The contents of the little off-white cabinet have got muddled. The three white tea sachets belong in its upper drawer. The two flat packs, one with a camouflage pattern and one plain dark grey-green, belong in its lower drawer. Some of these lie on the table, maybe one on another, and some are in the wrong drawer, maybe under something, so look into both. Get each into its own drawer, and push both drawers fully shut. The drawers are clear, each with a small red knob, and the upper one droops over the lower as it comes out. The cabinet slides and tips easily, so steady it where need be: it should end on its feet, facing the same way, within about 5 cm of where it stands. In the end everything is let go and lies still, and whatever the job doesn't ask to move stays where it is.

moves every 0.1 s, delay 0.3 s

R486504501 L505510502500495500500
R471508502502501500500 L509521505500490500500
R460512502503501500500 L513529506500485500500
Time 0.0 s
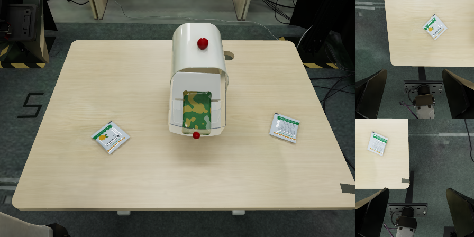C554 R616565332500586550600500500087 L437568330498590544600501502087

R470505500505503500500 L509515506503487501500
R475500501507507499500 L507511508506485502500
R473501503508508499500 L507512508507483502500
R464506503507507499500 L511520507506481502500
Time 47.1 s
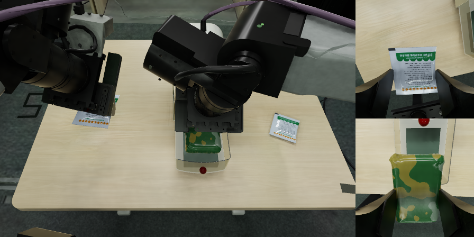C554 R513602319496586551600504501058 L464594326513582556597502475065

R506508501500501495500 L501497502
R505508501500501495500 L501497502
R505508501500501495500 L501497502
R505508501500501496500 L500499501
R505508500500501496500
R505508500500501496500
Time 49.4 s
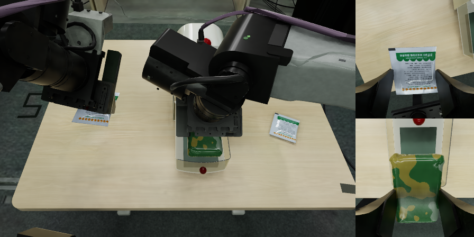C554 R515607319501586551600499500058 L464593327514581556597501474065

R496535515508498501500
R495532513507499501500
R494527511506499502500
R495519510505499501500
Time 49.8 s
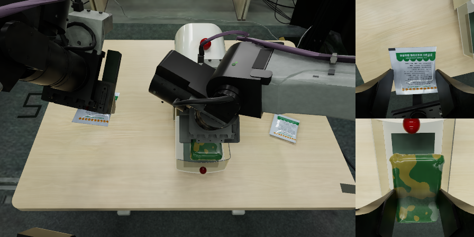C554 R517619323502584554600498499058 L464593327514581556597501474065

R498514508503499500500
R499510506502499500516
R500508504502499499516
R502508503501499498512
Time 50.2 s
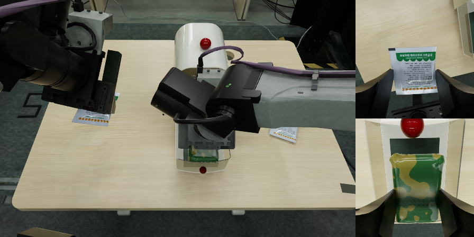C554 R516624325501582557600500499058 L464593327514582556597501474065

R502508503
R502508502
R502508502
R502508502
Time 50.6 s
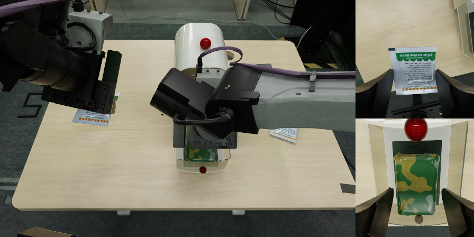C554 R515624325500581558600501498074 L464593327514582556597501474065

R502508502
R502486496
R502464491
R502461477506498499494
R502464465512497500494
R507475466512498500493
R510485466515500501488
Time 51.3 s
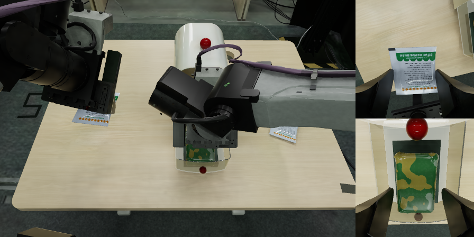C554 R514620324500580560600500500072 L464593327514582556597501474065

R511491470519502503488
R510493479517503504492
R502501484518502507488
R498508491519503509488
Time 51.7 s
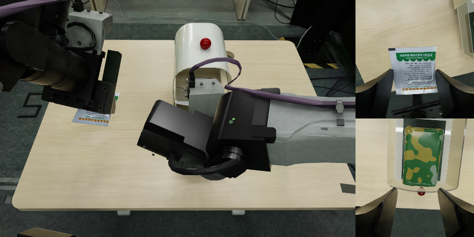C554 R515618311500572569600494506056 L464593327514582556597501474065

R500514493519503509492
R497514508517502509495
R494514526514502509500
R495510528510502507500
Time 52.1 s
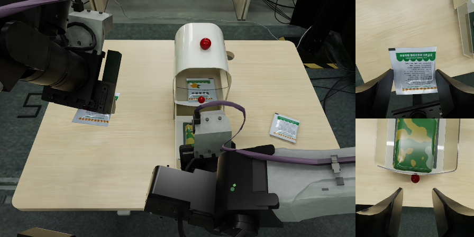C554 R517625304499561580599492507043 L464593327514582556597501474065

R495504537506502504500
R494498542504500503500
R496497541503500501500
R497499544506499500500
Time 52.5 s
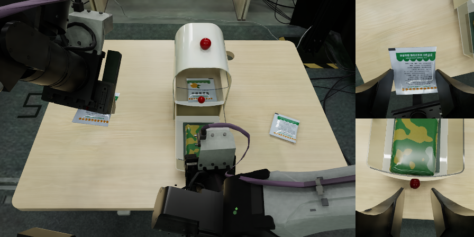C554 R517629308496553585600498506040 L464593327514582556597501474065

R495500544508498500500
R495501539508498500500
R495499542507498501500
R494497546507499502500
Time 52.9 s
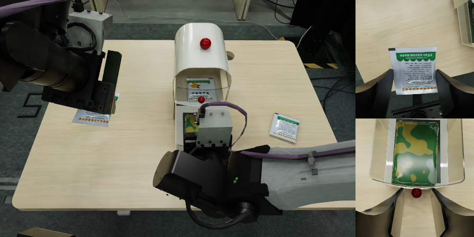C554 R516629322497548588600499505040 L464593327514582556597501474065

R494496542506499502500
R494497540504498502500
R492496538502497502500
R489494534501497503500
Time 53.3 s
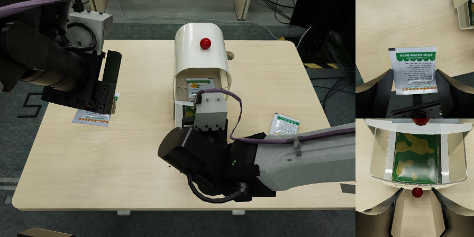C554 R516630334498542591600497503040 L464593327514582556597501474065

R487492532500497504500
R486491522500496505500
R486491514500496506500
R487491509501497506500
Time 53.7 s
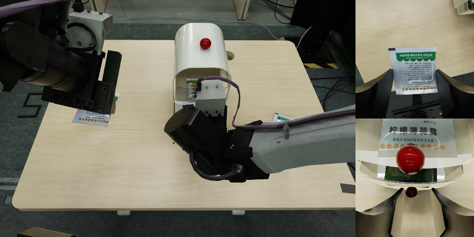C554 R518631343500541591600494503040 L464593327514582556597501474065

R487491509501497506500
R489490494501497506500
R491488479501497507500
R493487469501498507500
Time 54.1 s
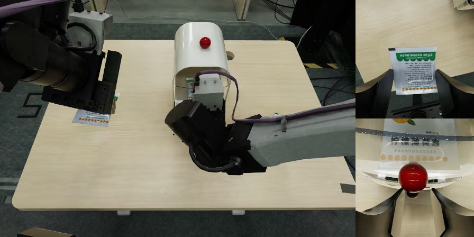C554 R517631345499542591600493504040 L464593327514582556597501474065

R495466468498499506500
R497441476496501506500
R500425492494503506500
R499419501493503506500
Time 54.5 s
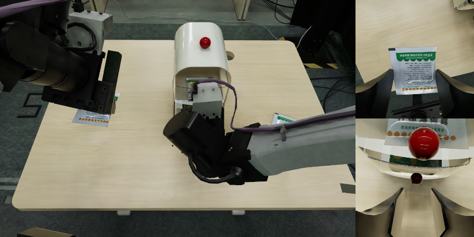C554 R515633337496544590599493508040 L464593327514582556597501474065

R503445506493502504500
R508474507493500501500
R510494508493500499500
R506496508495499501500
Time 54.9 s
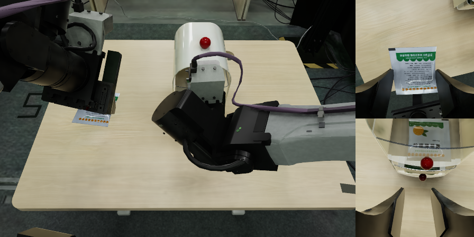C554 R512610336495545589600499506040 L464593327514582556597501474065

R500493508497498503500
R496491509497498504500
R495491510498498504500
R494490510498498504500
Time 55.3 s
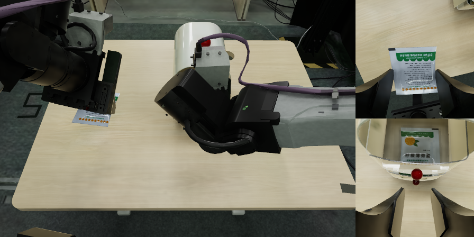C554 R516611339499549587600496504040 L464593327514582556597501474065

R494492508499497503500
R493492506499497503500
R493493504499497503500
R493493504499498504500
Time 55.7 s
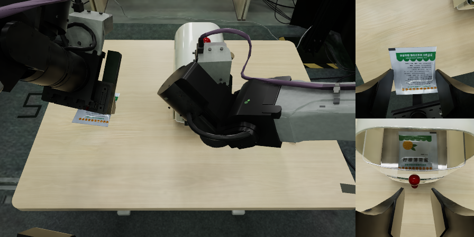C554 R516611340499549587600496503040 L464593327514582556597501474065

R492493504499498504500
R493493504499498504500
R492493504499498504500
R492493504499498504500
